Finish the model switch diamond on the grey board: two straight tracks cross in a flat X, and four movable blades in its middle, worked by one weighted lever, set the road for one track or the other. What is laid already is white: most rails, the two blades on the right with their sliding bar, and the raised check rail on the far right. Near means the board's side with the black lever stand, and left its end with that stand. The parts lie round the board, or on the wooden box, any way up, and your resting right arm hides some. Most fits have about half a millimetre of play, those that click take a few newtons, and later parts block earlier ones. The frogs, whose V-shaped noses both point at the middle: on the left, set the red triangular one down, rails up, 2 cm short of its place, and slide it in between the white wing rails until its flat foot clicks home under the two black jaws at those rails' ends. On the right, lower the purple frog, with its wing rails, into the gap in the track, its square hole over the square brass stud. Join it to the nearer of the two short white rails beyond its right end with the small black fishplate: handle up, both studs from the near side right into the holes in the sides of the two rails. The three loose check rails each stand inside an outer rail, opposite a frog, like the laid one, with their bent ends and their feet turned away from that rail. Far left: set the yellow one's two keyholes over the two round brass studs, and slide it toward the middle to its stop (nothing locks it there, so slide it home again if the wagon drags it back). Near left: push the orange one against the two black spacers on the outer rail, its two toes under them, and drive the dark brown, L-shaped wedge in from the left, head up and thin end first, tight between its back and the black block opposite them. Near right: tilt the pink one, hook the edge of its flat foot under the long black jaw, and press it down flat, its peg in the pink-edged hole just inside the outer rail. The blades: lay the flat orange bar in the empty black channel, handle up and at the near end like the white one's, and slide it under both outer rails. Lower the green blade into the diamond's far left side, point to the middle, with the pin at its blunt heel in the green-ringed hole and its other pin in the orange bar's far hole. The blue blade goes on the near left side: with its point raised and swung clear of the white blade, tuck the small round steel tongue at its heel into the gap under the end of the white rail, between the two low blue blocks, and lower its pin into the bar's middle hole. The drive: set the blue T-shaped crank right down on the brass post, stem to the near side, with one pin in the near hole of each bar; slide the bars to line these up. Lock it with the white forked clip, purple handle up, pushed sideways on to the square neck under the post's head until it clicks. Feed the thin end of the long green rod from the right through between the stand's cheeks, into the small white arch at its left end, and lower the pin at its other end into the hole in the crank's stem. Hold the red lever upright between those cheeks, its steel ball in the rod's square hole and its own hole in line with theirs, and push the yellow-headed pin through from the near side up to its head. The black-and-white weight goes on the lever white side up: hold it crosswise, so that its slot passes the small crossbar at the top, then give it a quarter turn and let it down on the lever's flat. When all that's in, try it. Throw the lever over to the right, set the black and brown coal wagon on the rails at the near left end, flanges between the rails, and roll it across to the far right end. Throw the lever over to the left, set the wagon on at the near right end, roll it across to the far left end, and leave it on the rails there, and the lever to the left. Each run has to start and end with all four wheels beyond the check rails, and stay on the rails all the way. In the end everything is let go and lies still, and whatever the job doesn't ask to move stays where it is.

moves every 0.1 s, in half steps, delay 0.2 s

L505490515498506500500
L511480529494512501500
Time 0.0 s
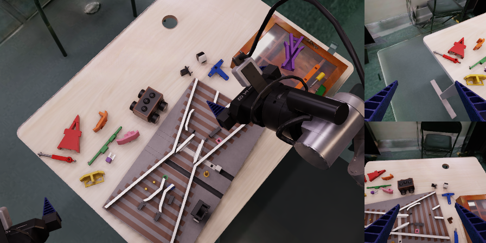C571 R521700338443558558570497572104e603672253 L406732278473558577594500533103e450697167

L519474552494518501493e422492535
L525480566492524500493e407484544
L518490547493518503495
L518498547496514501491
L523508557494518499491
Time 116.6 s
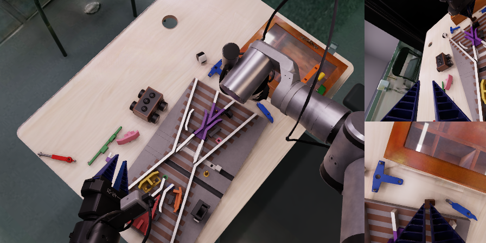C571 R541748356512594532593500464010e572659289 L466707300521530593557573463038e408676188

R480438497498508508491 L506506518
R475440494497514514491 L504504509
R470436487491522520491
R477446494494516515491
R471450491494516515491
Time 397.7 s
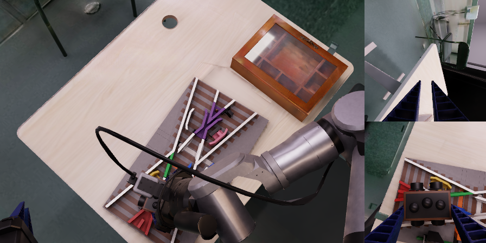C571 R485735279453586517534500594080e570650293 L406732277474557578481418554021e396660169

R502508467502496500490
R502510464
R503508472
R501506478500498500490
R500504482
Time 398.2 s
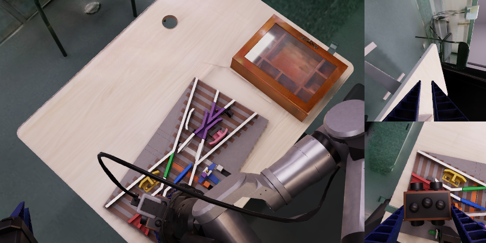C571 R486738270452586517532500595080e570655292 L406732277474557578481418554021e396660169

R499504485500498502490
R500504484
R500504484500498500490
R500504484
R498502491
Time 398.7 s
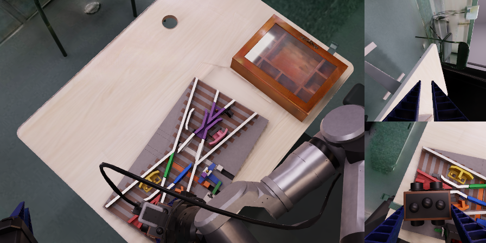C571 R486739267452586516531500595080e570657291 L406732277474557578481418554021e396660169

R499500496
hold
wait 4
R496504499
R498510500
R500512500500498500490
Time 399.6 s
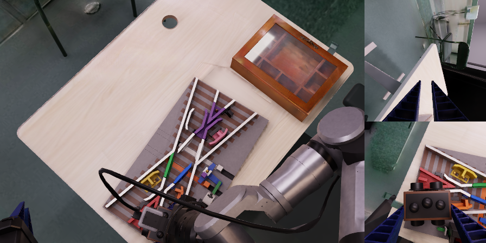C571 R486739266452586516531500595080e569658290 L406732277474557578481418554021e396660169

R500514498
R500510500
R500508500
R500504500
R500504500
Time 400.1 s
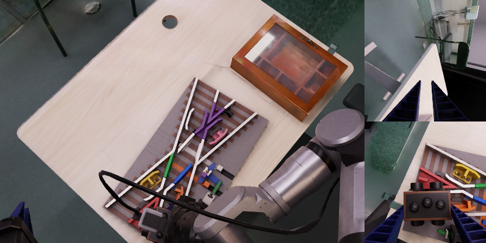C571 R486742266452586515530500595080e569659290 L406732277474557578481418554021e396660169

R500504498
R500506500
R500506500
R500504500
R499504498
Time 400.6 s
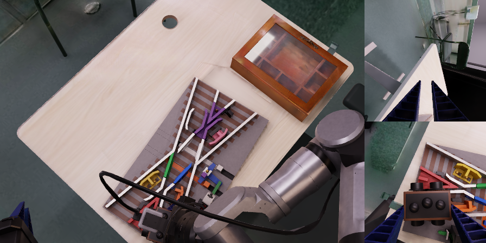C571 R486742266452586516530500595080e569659290 L406732277474557578481418554021e396660169

R499504498
R500504500
R500504500
R500504500
R500506500
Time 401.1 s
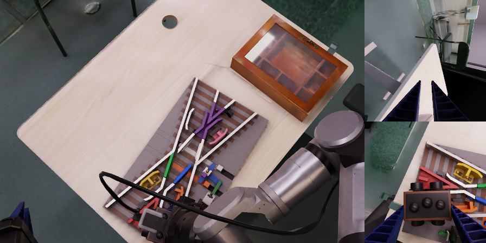C571 R486743266452586515530500595080e569660289 L406732277474557578481418554021e396660169

R500500500
hold
hold
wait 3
R500500500500500500514
R500500500500500500508
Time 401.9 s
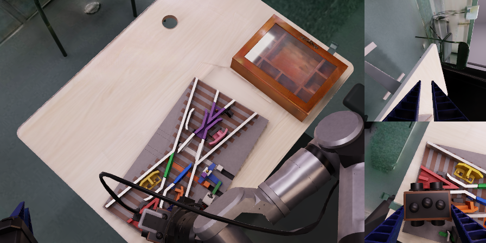C571 R486743266451586515530500595080e569660289 L406732277474557578481418554021e396660169

R500500500500500500506
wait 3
R501500504
R503500507
R503500513
R504500517
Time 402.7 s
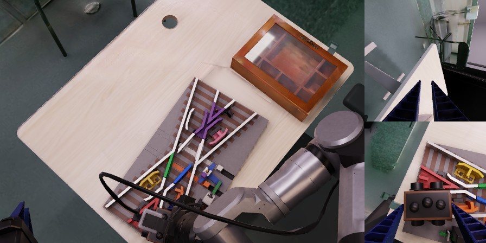C571 R486743266452586515530500595088e569659289 L406732277474557578481418554021e396660169

R506500526
R507500530
R509500539
R512500544
R516500553
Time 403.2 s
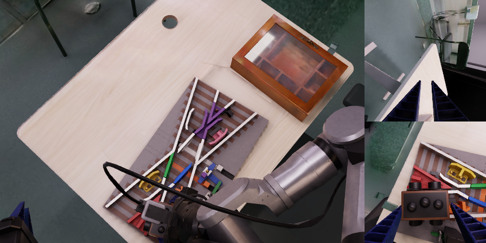C571 R488743273451586515530500596088e573655291 L406732277474557578481418554021e396660169

R517500558
R516500561
R516498563
R518498562
R520500562
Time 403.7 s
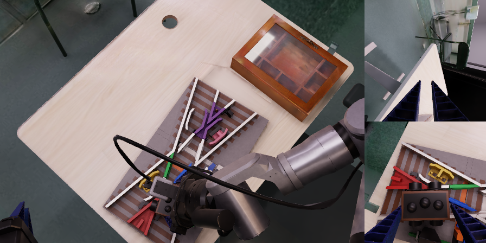C571 R491743285451586515529501596088e577648292 L406732277474557578481418554021e396660169

R521502560
R520502562
R521502560
R521502560
R521500560
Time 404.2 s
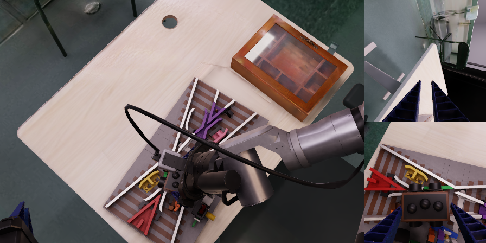C571 R496743299451586515529501596088e580640293 L406732277474557578481418554021e396660169

R520500562
R520500562
R522500563
R522500563
R522500565
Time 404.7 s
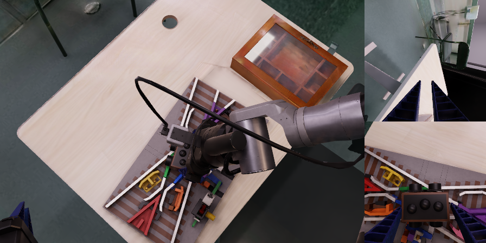C571 R500743313451586514529501596088e579635294 L406732277474557578481418554021e396660169

R522500565
R520502562
R520502562
R520500562e509524496
R521500560e510532494
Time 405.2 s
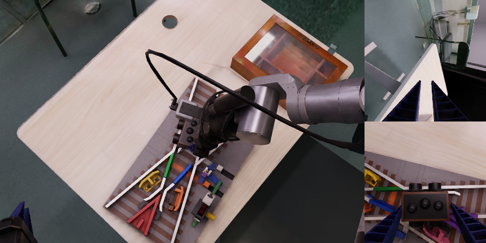C571 R505743328451586515529500596088e577633295 L406732277474557578481418554021e396660169

R519502558
R519502558
R519502558
R514504536
R513504532
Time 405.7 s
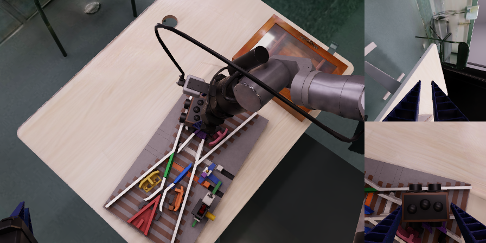C571 R509743343451586515529500596088e577639294 L406732277474557578481418554021e396660169

R513504530
R511502529
R511502523
R508502518
R510502519
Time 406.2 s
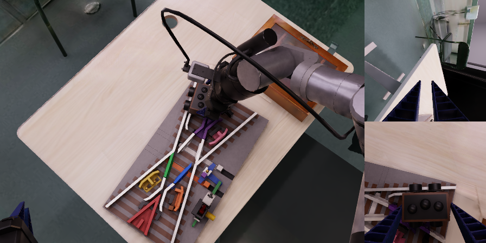C571 R511743350451586515529500596088e574642294 L406732277474557578481418554021e396660169

R505502512
R506504510
R505504512
R507504512
R507502512
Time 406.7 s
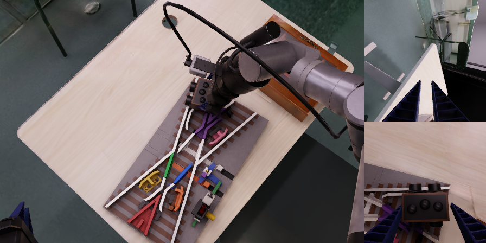C571 R512743353451586515529500596088e572644294 L406732277474557578481418554021e396660169

R506502510
R505502505e501514496
R504504501e503512495
R500504498
hold
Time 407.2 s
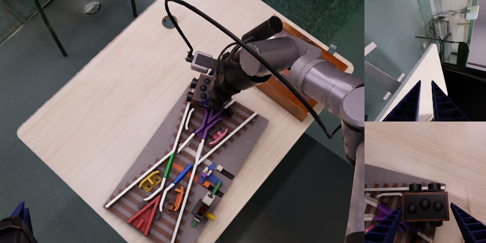C571 R513743355451586515530500595088e571646294 L406732277474557578481418554021e396660169

hold
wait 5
R500500500500500500460
R500500500500500500460
R500500500500500500460
R500500500500500500460
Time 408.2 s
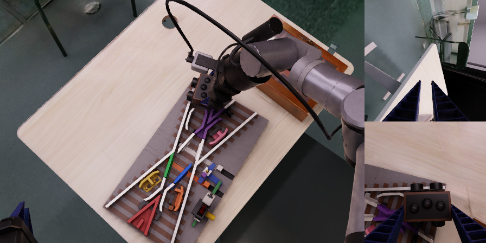C571 R513743355451586515530500595080e571647294 L406732277474557578481418554021e396660169

R500500500500500500460
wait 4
R502478500 L518490500497498493500
R502458499 L537478501495496488500
R515458495500512500490 L557472503494496482500
R524470485500524498490 L568476500491496475500
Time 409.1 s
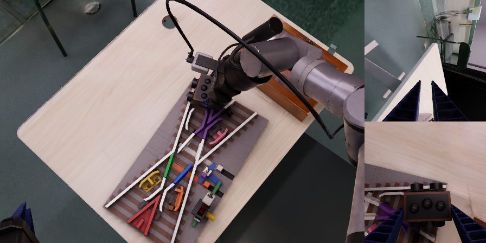C571 R514740355452586515531501595080e574644294 L410730277475560576476420555021e396659170

R525484479501520496490 L560480500492498480500
R522486476500518500490 L561482502494498482510
R528490476500522500490 L568488500492494482510
R537492474500524498490 L576486502492494480506
R519494482500512500490 L549488503497498487500
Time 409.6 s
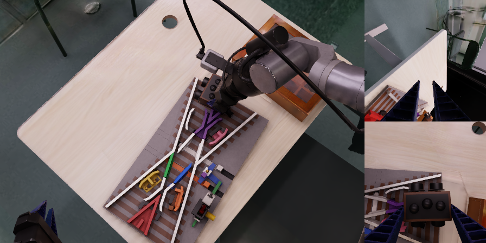C571 R522736350458587525551501586080e583634292 L426726277484570570459431560029e396659176

R518496484502512500490 L547490503498498489508
R529498482501522502490 L560492500493494486507
R538502472502522500490 L578490502492496482500
R521500482502512500490 L547492503496498489500
R514504485501512502490 L547494501496496489508
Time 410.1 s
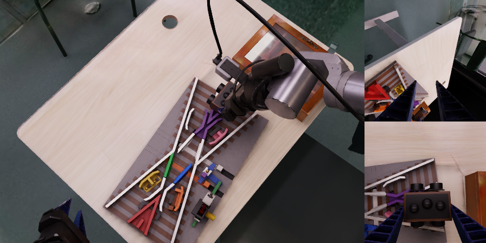C571 R530737345463587533566500575080e589629290 L441724276491576565448441562036e399665183

R522510487503520503490 L560496500493494486508
R532520477501522502490 L578492502494496484505
R518512486500512502490 L545494500496498491500
R505500497 L548496499496498489506
R499494504 L560500498493494486506
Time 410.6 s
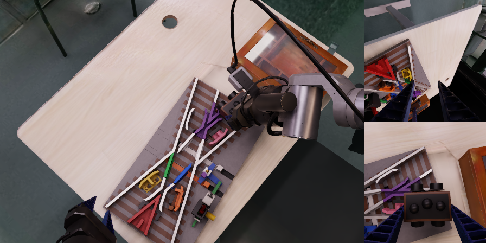C571 R535740340466586538576501565080e593628287 L455723277497579561440450562044e405671191

R499494506 L576498500492494484500
R499494506 L545500500494498490500
R499494506 L545502500494498490505
R499494504 L560502500493494488505
L576500500491494486500
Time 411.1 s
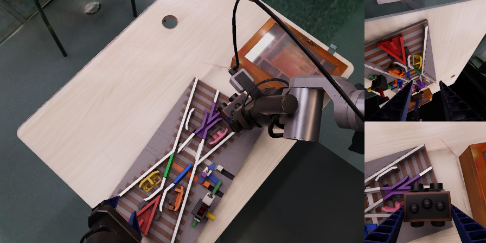C571 R535740340466586538576501565080e593629287 L469723276503582556432460562051e412677198

L546502499494496490500
L546504499494496490500
L560506498491494487500
L575506497488494483500e545512535
L544504498492496490500e523502524
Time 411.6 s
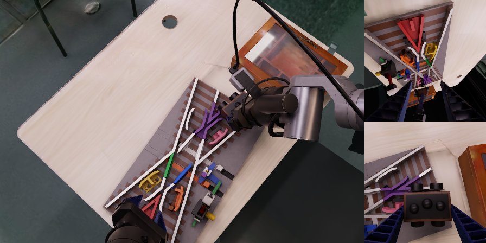C571 R535739340466586539576501565080e593628287 L485723276511585551425473561053e421681204

L543506500492496490500
L558510497489492485500
L562508498489492485500
L539508499490494489500e520498521
L531508499492496492500e509492521
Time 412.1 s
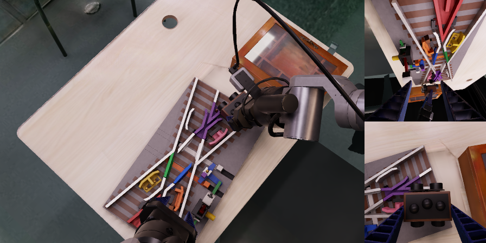C571 R535739340466586539576501565080e593628287 L500725275520588544419489558053e431684210

L529508501495498495500
L531510497496498493500
L525508500495498495500
L519508498495498495500e503492515
L516504500e496488516
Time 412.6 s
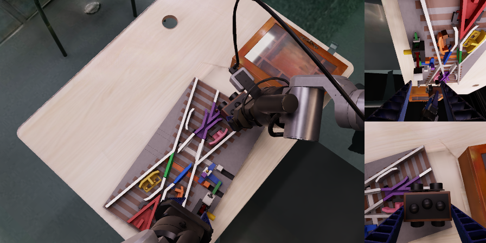C571 R535739340466586539576501565080e593628287 L506727276523588540418496556053e434684213

L510504500499498498500
L513506499
L517506498497498497500
L513504499e499488514
L506502499e493488513
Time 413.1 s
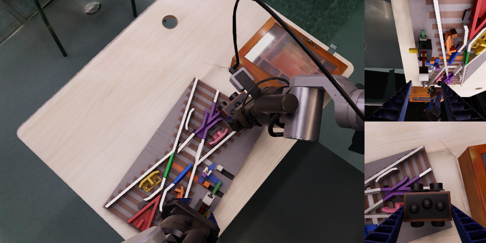C571 R535739340466586539576501565080e593628287 L510728275525589539416500555053e435683215

hold
hold
hold
hold
L501508504500502498482
L503514507500502498482
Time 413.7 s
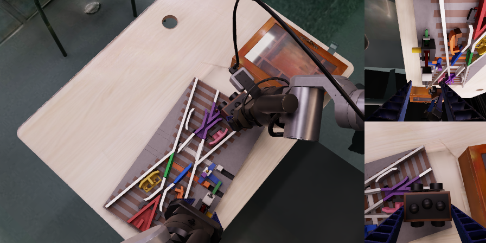C571 R535739340466586539576501565080e593628287 L511728276526589539416501555050e435682216

L503518507498500500490
L505518505
L505512503e493488513
L505514503e490486514
L502516509502502500500
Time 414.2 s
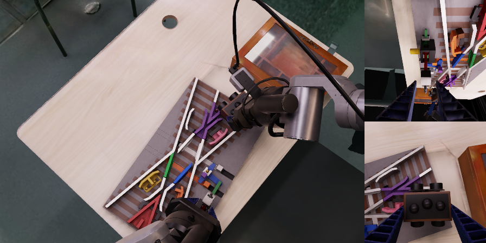C571 R535739340466586539576501565080e593628287 L512732277527589538417502555036e435681217

L503518507
L503514507500502500500
L503512505
L505512503e497490512
L507514504e497488512
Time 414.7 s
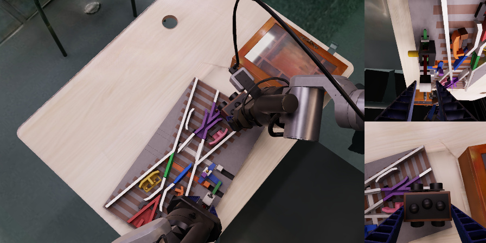C571 R535739340466586539576501565080e593628287 L512735279527588538417501556036e435680218

L501510504
L500506502
hold
L502500500500500500463
L504500501500502500463
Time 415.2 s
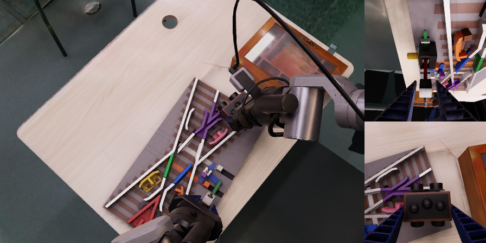C571 R535739340466586539576501565080e593628287 L513737280527588538417502556036e435679219

L504500501500502500477
L502500500500500500481
L502500500500500500481
L500500500500500500480
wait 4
L497498495500500500508
L494496490
L491498487
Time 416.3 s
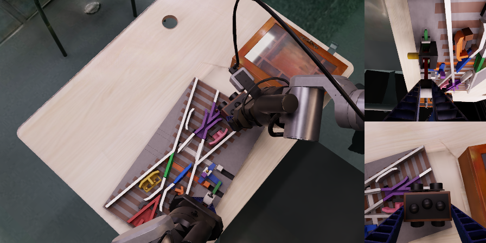C571 R535739340466586539576501565080e593628287 L513737279528588538418502557020e434679219

L489498487
L489500485
L490502483e484492500
L490504483e482490500
L489504485
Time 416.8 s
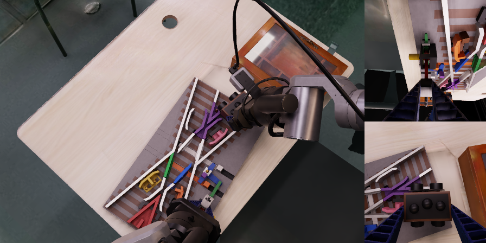C571 R535739340466586539576501565080e593628287 L512736277528588538417502556020e432679218

L489506485
L490506483
L490508483
L488510483
L488512483
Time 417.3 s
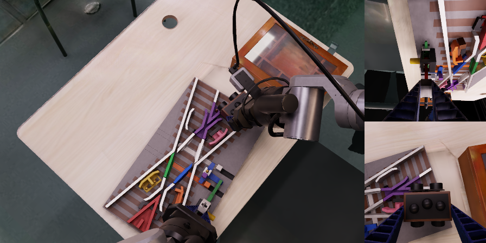C571 R535739340466586539576501565080e593628287 L510736274528588539418501557020e429678217

L490512483
L493510486498500501515
L496508491498500500515
L497502497498500500509
hold
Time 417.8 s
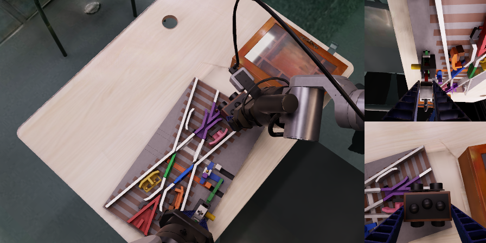C571 R535739340466586539576501565080e593628287 L508738271528588538418502557033e427678215

hold
hold
L495490497
L492480492
L491468487
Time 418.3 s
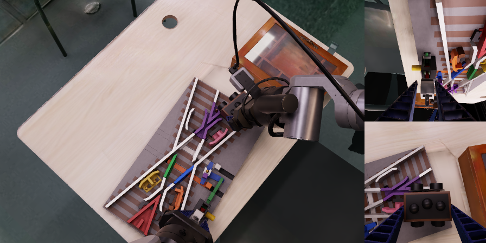C571 R535739340466586539576501565080e593628287 L508738271528589537418502557033e427678215

L490462483
L494474490
L499490498
hold
hold
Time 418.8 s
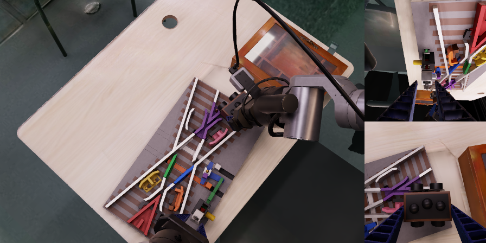C571 R535739340466586539576501565080e593628287 L506732268528588537418502557033e424676215

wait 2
L490480500503502503500
L479460501505506505500
L474452504509516513500
L471456508516524520500
L468460505517528523500
L465464502515528522500
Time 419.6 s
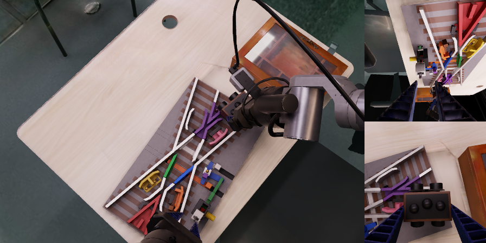C571 R535739340466586539576501565080e593628287 L500723269524588541424491565033e420671217

L460468503513526524500
L456470504513526524500
L454472503515528524500
L452474503513526524500
L452478503513526524500
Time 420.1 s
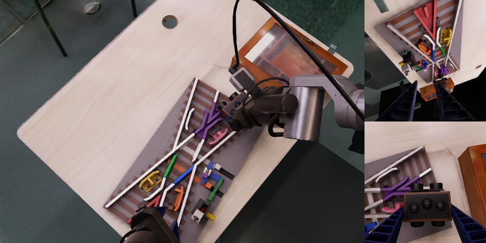C571 R535739340466586539576501565080e593628287 L488714270515587548449465579033e412658219

L450478504512526526500
L448482504510526525500
L446484504510526525500
L442488503510526527500
L444488503510526527500
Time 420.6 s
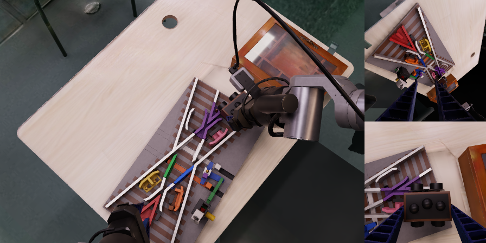C571 R535739340466586539576501565080e593628287 L475710271508584554476449583033e404648216

L441490507508524527500
L439494504508524527500
L437498504508524527500
L438502502508524529500
L439502504508524529500
